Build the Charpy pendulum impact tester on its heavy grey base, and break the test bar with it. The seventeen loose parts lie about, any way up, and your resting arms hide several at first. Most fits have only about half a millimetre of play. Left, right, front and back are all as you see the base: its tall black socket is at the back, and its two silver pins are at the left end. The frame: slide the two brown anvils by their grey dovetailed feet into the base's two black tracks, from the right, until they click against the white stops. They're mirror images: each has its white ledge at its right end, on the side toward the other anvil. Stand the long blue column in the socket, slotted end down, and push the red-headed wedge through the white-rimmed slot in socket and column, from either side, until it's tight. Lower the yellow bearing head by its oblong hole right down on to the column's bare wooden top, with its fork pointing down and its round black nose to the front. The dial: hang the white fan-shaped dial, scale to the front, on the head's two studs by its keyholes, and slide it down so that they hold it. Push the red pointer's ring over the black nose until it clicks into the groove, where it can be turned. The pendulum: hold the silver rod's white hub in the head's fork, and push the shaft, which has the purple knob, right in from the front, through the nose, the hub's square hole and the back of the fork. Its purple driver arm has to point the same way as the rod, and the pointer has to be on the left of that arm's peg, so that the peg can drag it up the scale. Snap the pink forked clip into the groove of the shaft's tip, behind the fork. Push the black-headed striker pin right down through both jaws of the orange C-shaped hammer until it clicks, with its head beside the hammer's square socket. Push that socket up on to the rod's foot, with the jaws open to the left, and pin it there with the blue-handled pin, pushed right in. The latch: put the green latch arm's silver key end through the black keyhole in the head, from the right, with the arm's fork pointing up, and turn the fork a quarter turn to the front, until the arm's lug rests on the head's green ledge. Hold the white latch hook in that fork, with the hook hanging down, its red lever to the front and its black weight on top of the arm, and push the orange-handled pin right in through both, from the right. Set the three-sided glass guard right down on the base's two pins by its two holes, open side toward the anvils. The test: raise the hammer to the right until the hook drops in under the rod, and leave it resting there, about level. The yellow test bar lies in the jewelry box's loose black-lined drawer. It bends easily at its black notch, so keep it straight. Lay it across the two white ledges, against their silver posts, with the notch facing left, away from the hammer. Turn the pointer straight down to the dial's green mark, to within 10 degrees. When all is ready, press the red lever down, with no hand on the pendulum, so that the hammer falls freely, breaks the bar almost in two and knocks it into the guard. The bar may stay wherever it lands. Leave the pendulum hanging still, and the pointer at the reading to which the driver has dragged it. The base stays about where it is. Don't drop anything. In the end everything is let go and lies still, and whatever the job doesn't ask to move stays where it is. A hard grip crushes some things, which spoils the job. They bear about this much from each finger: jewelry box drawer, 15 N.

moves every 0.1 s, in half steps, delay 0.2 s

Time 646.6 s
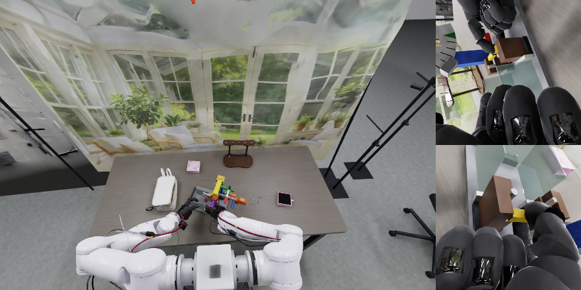C549 R483800385449503586496400502007e575744316 L463781371598503521483570570073e370712296

R492500504
R492498504
R496498502
hold
hold
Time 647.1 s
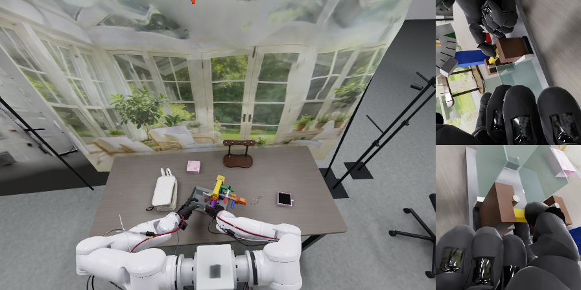C549 R481800385449503586496400502007e573744317 L463781371598503521483570570073e370712296

hold
R500500502
hold
hold
R498500502
hold
R498500502
R498500500
R498500500
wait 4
R498502500
hold
hold
R500502500
hold
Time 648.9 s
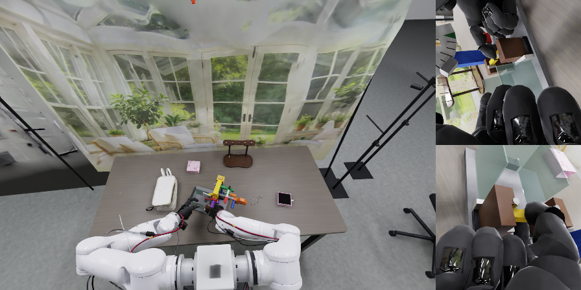C549 R480800386449503586496400501007e572745317 L462781371598503521483570570073e370712296

hold
hold
R500500500
hold
hold
hold
R500500500500500500516
R500500500500500500516
R500500500500500500510
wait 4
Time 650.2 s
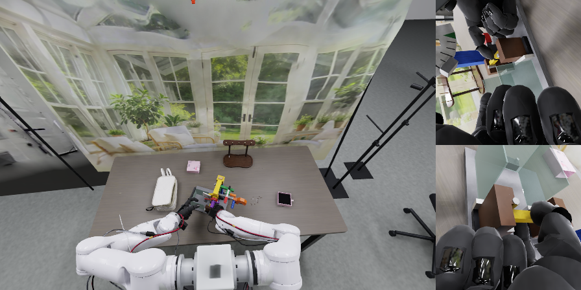C549 R480800386449503586496400501017e573745317 L463781371598503521483570570073e370712296

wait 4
R502500498
R506502498
R510502497
R514502495
R516500495
R516500497
R522500493
R525500489
